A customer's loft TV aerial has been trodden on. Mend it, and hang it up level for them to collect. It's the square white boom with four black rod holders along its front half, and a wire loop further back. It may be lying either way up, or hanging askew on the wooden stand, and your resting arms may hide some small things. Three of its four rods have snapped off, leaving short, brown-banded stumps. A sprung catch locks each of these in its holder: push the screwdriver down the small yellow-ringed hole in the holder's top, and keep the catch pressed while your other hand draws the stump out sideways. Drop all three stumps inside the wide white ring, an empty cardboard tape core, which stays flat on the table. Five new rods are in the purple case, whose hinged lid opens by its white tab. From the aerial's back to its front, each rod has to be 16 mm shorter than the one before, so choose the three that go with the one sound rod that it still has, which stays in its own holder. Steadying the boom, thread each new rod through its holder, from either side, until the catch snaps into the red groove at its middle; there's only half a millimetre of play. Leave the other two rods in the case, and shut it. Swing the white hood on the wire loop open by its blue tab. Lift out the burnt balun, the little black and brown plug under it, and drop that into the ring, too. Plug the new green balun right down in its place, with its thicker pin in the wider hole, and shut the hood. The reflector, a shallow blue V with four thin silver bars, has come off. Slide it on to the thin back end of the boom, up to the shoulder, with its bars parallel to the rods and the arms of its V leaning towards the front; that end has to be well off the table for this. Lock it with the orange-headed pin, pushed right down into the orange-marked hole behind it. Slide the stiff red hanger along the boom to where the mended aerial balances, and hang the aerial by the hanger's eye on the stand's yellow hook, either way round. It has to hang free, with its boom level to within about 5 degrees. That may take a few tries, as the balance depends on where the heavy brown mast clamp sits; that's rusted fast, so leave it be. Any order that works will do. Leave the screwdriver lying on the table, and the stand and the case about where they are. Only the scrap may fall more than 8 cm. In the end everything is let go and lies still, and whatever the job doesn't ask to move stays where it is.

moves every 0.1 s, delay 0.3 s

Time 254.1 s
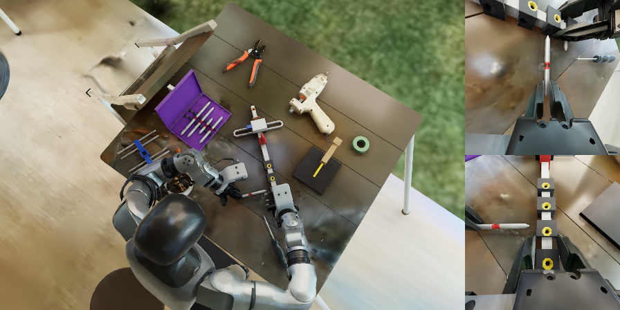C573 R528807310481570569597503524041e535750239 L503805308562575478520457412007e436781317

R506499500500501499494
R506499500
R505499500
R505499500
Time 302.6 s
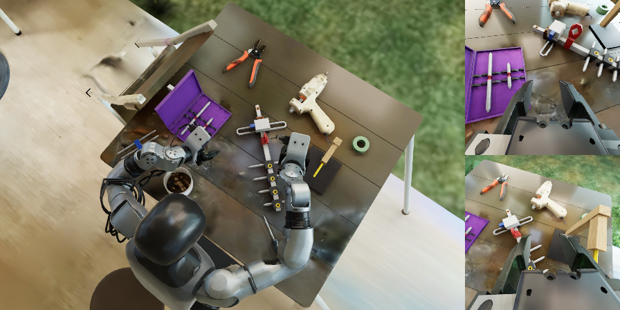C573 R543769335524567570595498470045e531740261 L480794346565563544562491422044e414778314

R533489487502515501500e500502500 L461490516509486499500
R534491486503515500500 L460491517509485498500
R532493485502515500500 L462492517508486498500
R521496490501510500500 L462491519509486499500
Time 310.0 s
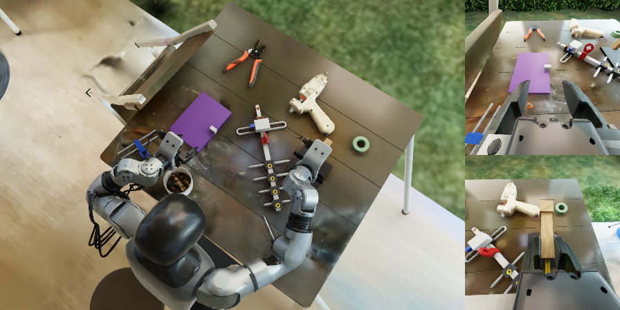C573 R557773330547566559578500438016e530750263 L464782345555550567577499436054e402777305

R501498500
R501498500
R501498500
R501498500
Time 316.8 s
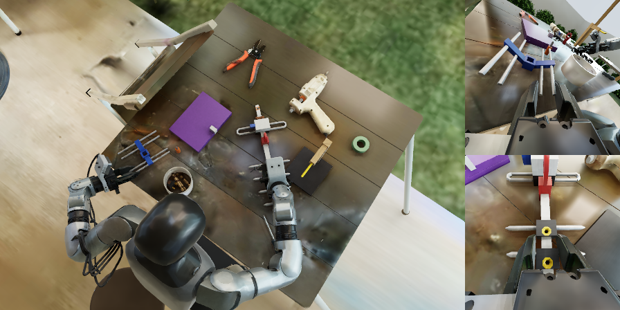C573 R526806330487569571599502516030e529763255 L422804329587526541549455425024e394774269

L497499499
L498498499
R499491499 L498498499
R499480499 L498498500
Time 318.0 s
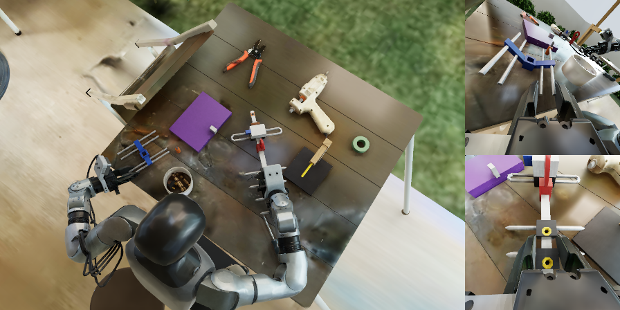C573 R521799322482568571598507518030e532761247 L421804329587525543549455426024e394773268

R484464507511498505490 L507472504503501501490
R490474506508499503490 L512474510508502503490
R497483506506500501490 L520480517513503506490
R499486505505500500490 L524485521517503509490
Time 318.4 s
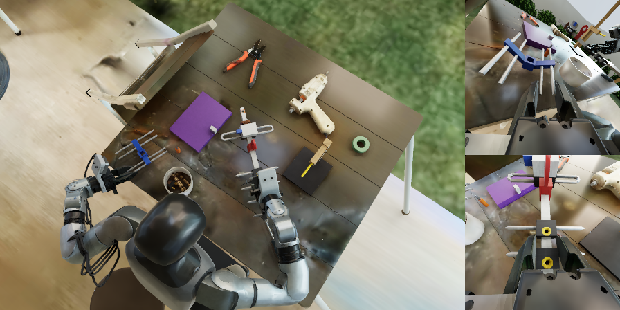C573 R514790320475560576597511523030e533760243 L421800329587526543550455426024e392770268

R500486506505500500490 L528489523519504511490
R500486506505500500490 L529491523519504512490
R501487506505500500490 L529492522519504512490
R501488505505500500490 L528491522520504511490
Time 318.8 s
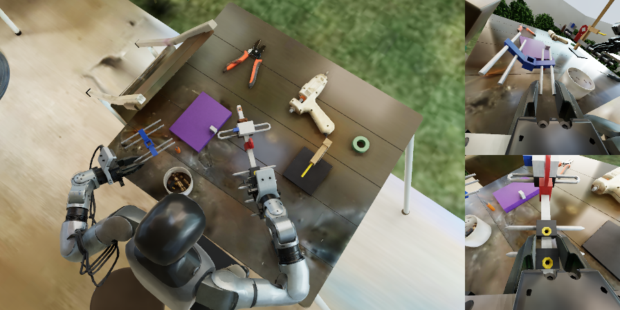C573 R513788320474559576596512524030e533760243 L429793336586525544550474418024e392771270

R501488505505500500490 L528492521520504511490
R501488506505501500490 L528492521520504512490
R501488506505501500490 L528492521519504512490
R501488505505500500490 L528492521519505511490
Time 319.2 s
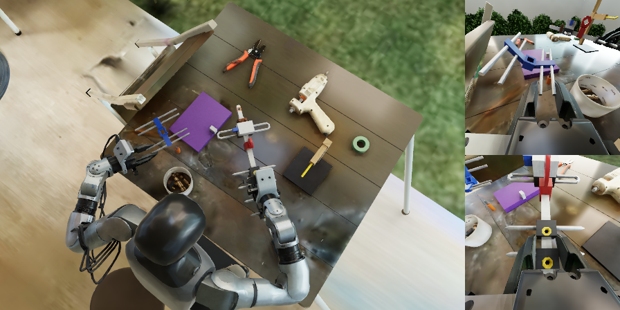C573 R513787320474559576596512524030e533760243 L439790343585525546548497412024e393774276

R499488505505500501490 L527493521520504511490
R499487505505500501490 L526494521520504511490
R500487506505500501490 L525494521520504511490
R500488505505500501490 L525493520520504511490
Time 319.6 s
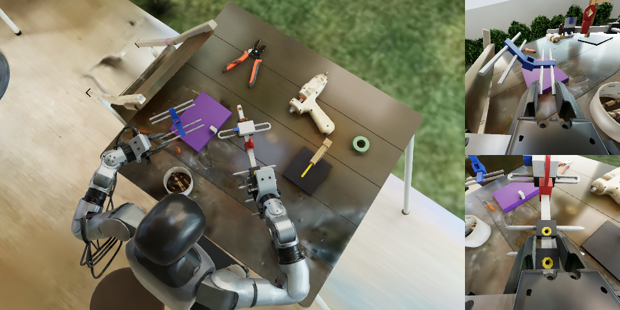C573 R513787320474559576596512524030e533760243 L450787352585525547541526413024e395777286

R500488505505500500490 L525494520520504511490
R500488506505500500490 L525494520520504511490
R501488505505500500490 L525494520520504511490
R501488505505500500490 L524494519520504511490
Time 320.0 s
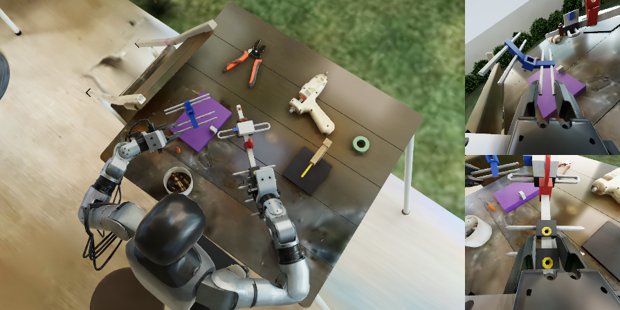C573 R513787320474559577596512524030e533760243 L458785358584524548533548419024e398779294

R501488506505500500490 L524493519520504511490
R501488506505500500490 L524493518521504511490
R501488506505500500490 L524493518521504510490
R500489505505500500490 L523493518521504510490
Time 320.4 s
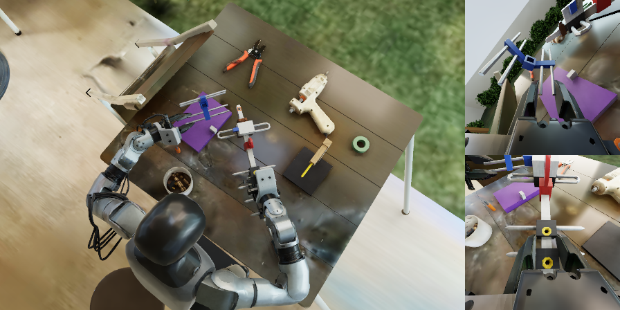C573 R513787320474559577596512524030e533760243 L467782365584523549522569431024e403779303

R501489505505500500490 L515495512514502507490
R501489505505501500490 L513496510513502506490
R501490504504501500490 L514493511513502505490
R501491504504501500490 L515490512514503505490
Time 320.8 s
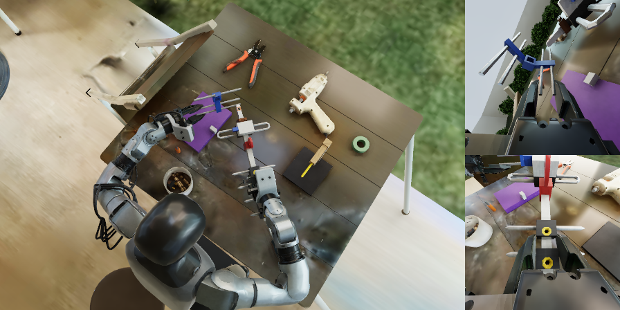C573 R513787320473558577596512524030e533760243 L475781371584521550510585448024e408778311

R500492503503500501490 L510493508510502504490
R500492503503500501490 L508493507509502504490
R500493503503500501490 L508491507509501503490
R501493503503500500490 L509490508509501502490
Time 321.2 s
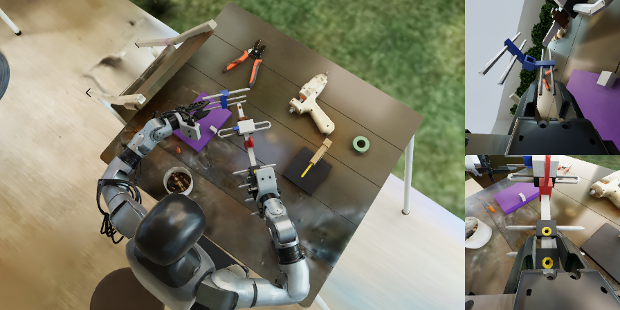C573 R513786321474558578596511524030e533760243 L479781374584520550503591458024e412777314

R501492503503500500490 L509491507508501502490
R501492503503500500490 L509491507508502502490
R501492504503501500490 L507491505507501501490
R501493503503501500490 L506491505506501500490
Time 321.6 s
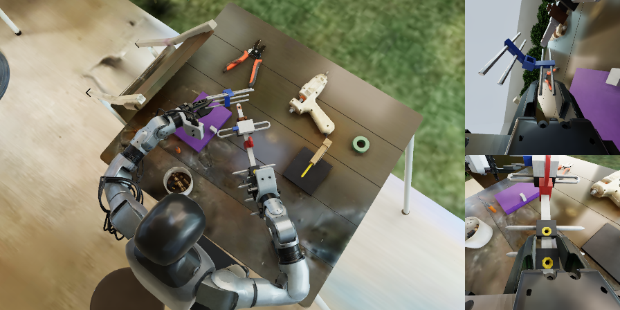C573 R513786321473558577596512524030e533760243 L482781376584521551498594465024e414776316

R501493503503501500490 L506490504505501499490
R500492503503500500490 L505490503504501499490
R500493503503500501490 L504490502504500499490
R500493503503500501490 L503489502503500498490
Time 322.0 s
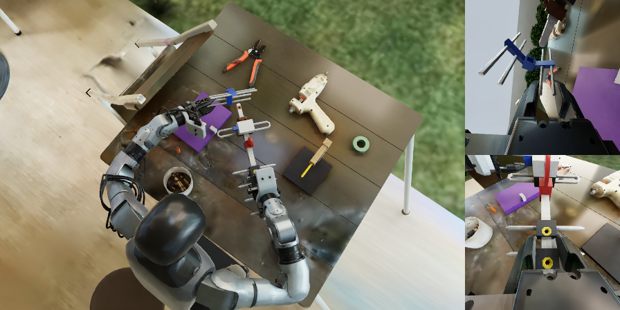C573 R513786321474558578596511524030e533760243 L483781377584520550495595470024e416775318

R500493503503500501490 L503489502503500498490
R501493503503500500490 L503489502503500498490
R501493503503500500490 L503489502503500498490
R501493503503500500490 L503489502503500498490
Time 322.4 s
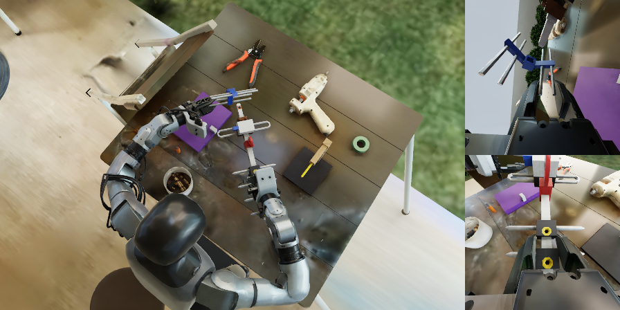C573 R513786321474558577596512524030e533760243 L483781377584521550494596471024e416775318

R501494503503501500490 L503489502503500498490
R501494503503501500490 L503489502503500498490
R501494503 L503491501
R501495502 L502494501
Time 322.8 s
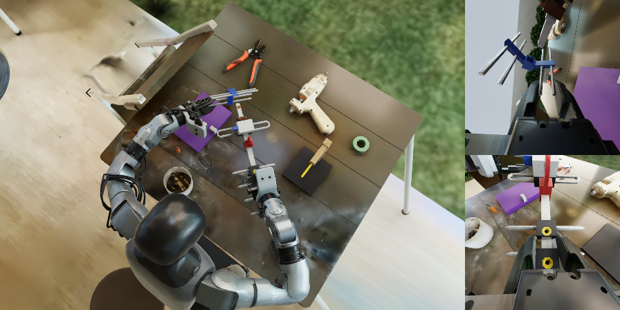C573 R512786321473557578596512525030e533760243 L484781377584520550494596471024e416775318

R500495502 L501497501
R500495502 L500497501
R500495502 L500498501
R501495502 L500498501
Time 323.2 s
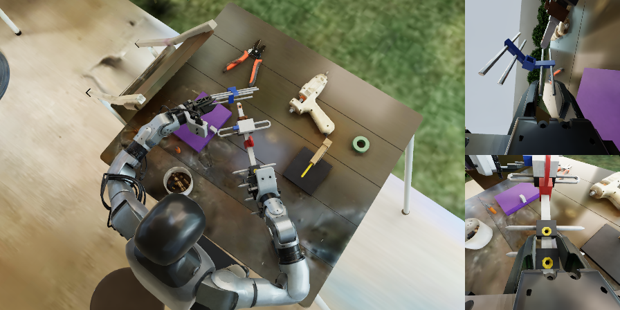C573 R513786321474557578596512524030e533760243 L484779377584518551495596473024e416775318

R501495502 L500498501
R501495502 L500498501
R500495502 L500498501
R500495502 L500498501
R500496502 L500498501
R501497501
R501497501
R500497501
R500496502
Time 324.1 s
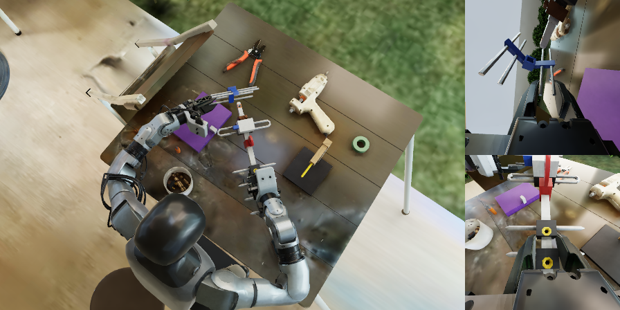C573 R513785321474556578596512524030e533760243 L484779378584518551496596473024e417775318

R500497502
R501497501
R501497502
R500497502
R500497501
R500496501 L504505498498500499490
R500496502 L507508496497500498490
R500497502 L507508496497500499490
R500497501 L506509497497500500490
R500497502 L506508496
R500497502 L507509495498501499490
R500497501 L505508496
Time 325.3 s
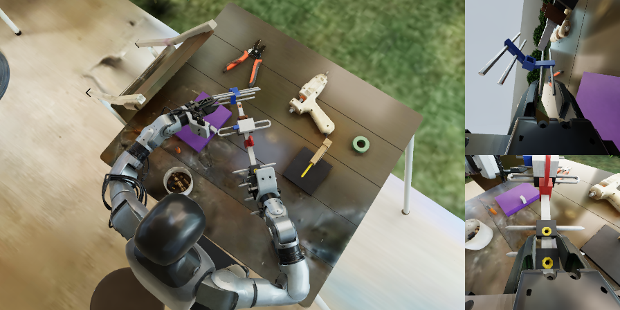C573 R513785321474556579596512524030e533760243 L486780377585517551498596471024e418776318

R500497501 L505507494498501499490
R500497502 L504506492
R500497502 L504505492
R500497501 L503503495
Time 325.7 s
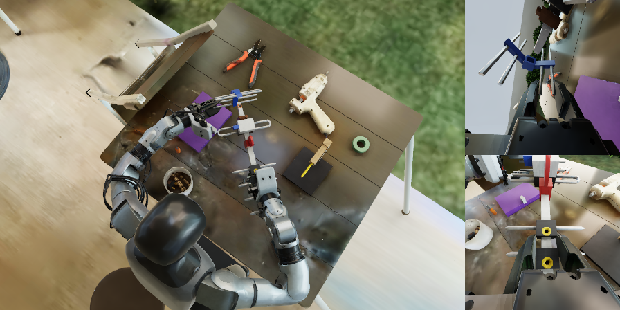C573 R513785321474556579596512524030e533760243 L488782376585517550499595469024e419777318

R500497502 L502503497
R500497502 L501503497
R501497501 L501503497
R500497502 L501504497
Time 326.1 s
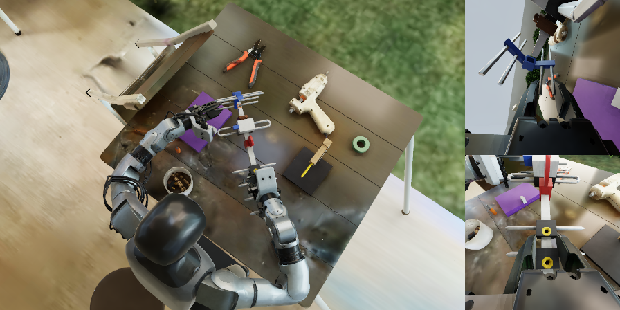C573 R513785321474556579596512524030e533760243 L488783374585517550500595469024e419778317

R500497502 L501504498
R500497501 L501503498
R500497502 L501503498
R500497502 L501503498
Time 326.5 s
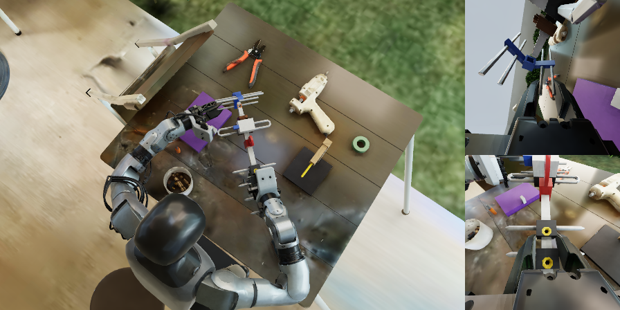C573 R513785321474556579596512524030e533760243 L488783374585517550500595469024e418778317

R500497502 L501503498
R500497501 L501503498
R500497502 L501503498
R500497502 L501503499
R500497502 L500502499
R500497502
R500497502
R500497501
R500497502
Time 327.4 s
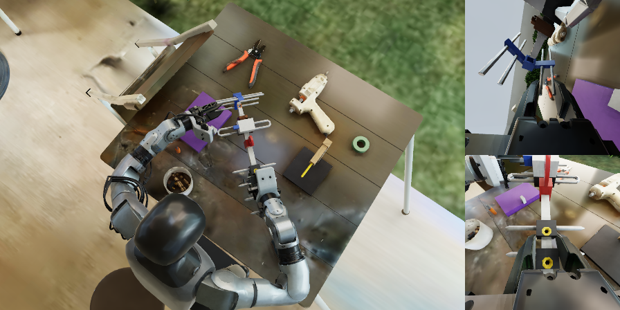C573 R513785321474556579596512524030e533760243 L489783374585517549499595468024e418778317

R500497502 L501501498
R500497502 L502502497
R500497502 L502502495
R500497501 L502502494
R500497501 L502501494
R500497502 L502500495
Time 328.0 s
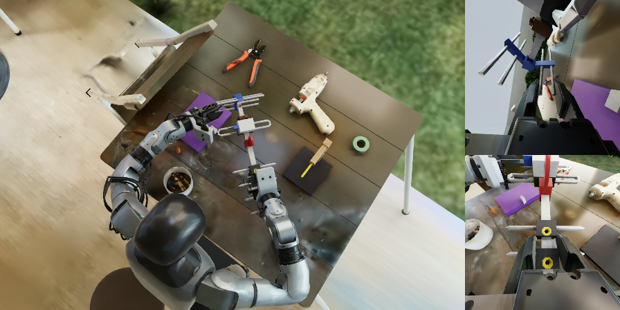C573 R513785321474556579596512524030e533760243 L489784373585518549499595468024e418778316

R500497501 L502500495
R500497501 L502500494
R500497501 L501501496
R500497501 L501500498
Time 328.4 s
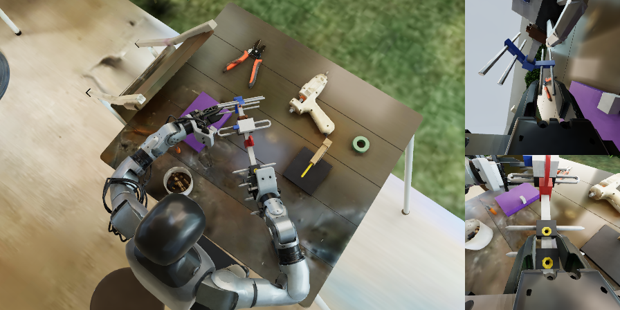C573 R513785321474556579596512524030e533760243 L489784371585517549499595468024e418779315

R500497501
R500497501
R500497501
R500498501
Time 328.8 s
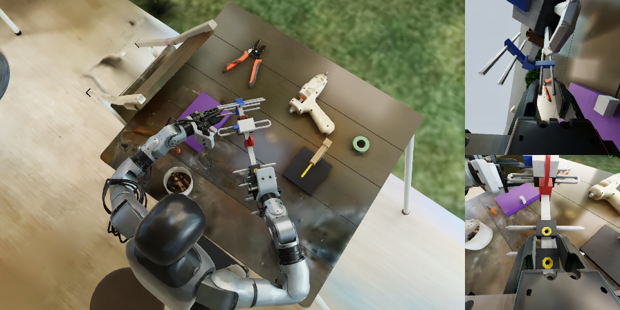C573 R513785321474556579596511524030e533760243 L490784370585517549499595468024e417780315

R500498501
R500498501
R500498501
R500498501
R500498501
R500498501
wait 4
L501502496
L501502492
L502502489
L502502489
L502503489500499501490
L502503489
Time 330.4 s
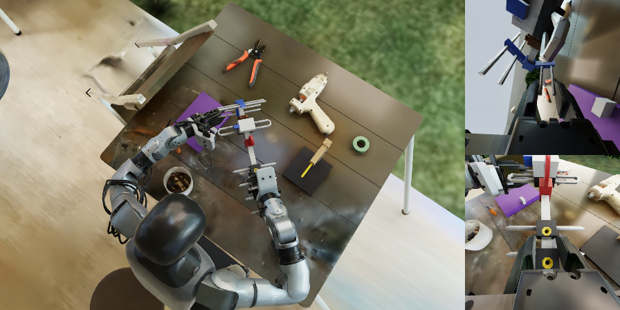C573 R513785321474556579596511524030e533760243 L490784368585517549500595468024e417780314

L501503492
L501503494
L501503493
L501504492
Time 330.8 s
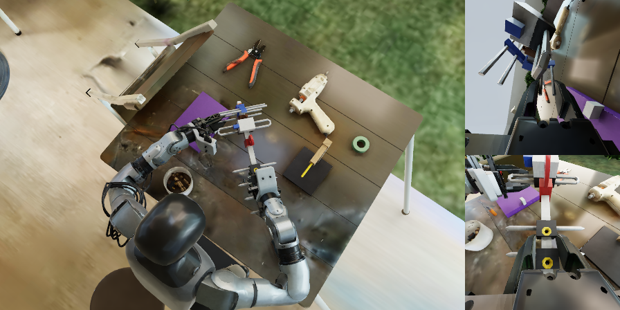C573 R513784321474555579596511524030e533760243 L491784365585517550500595468024e416782312

L501504492
L501503494
L501502496
L501502498
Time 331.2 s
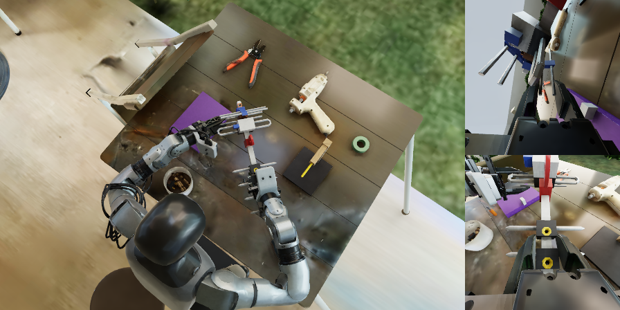C573 R513784321474555579596511524030e533760243 L491785363585517550500595468024e416783311

L500502500
hold
hold
hold
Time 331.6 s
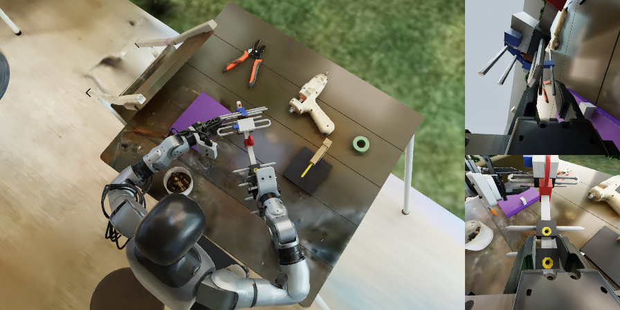C573 R513784321474555579596511524030e533760243 L491785363584517551500595468024e416783310

hold
L500501499500501501514
L500501499500501501512
L500501499500500500509
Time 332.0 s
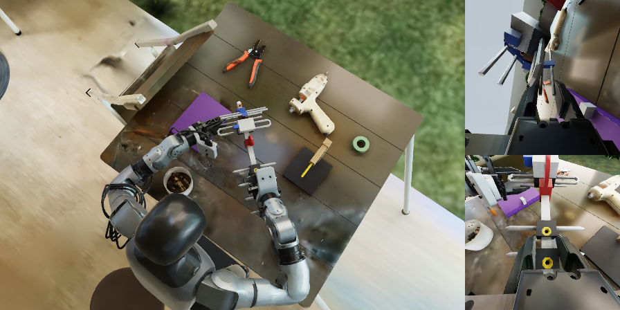C573 R513784321474555579596511524030e533760243 L491785363585517550499595469024e416783311

R500502499
R500502499
hold
hold
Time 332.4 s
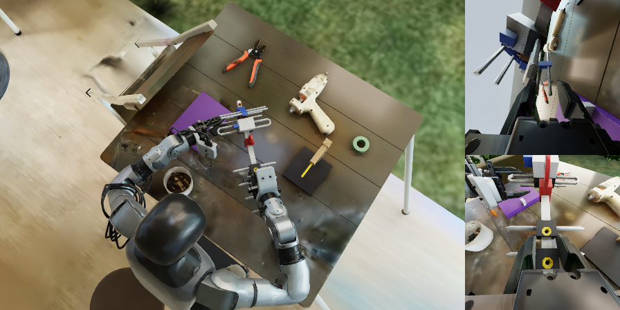C573 R513784322474555580596511524030e533760243 L491785362585518550498595469035e416783311

hold
L490499497
L479498495
L472495494
L473492494
R503497492503495499490 L479489491494500497500
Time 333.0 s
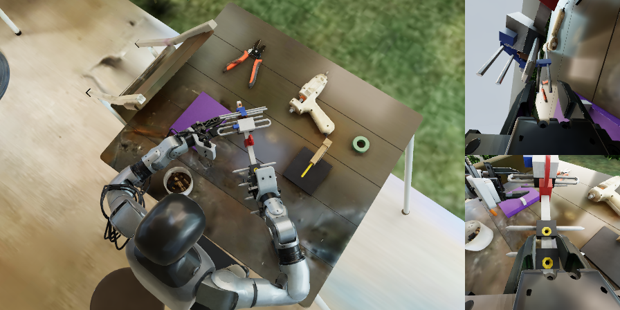C573 R513784321474555579596511524030e533760243 L489786362585519550498595468035e414782309

R506496482506490498490 L484485489488498496500
R508494476508486497490 L488488488482497495500
R505491478510485497490 L489494488479496495500
R505488478510484497490 L490500488477496495500
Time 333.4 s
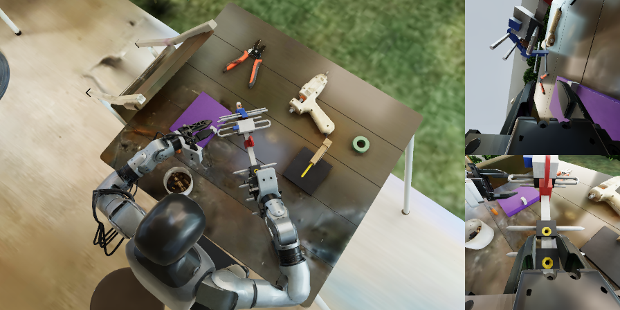C573 R515785318471554579595510528030e533759239 L479785358584521549499592462035e406781305

R506489477510484497490 L489504488477496496500
R507490477510485497490 L487507489477497496500
R508491477510486497490 L485508489477497496500
R509491477509486497490 L481507490477497495500e490495490
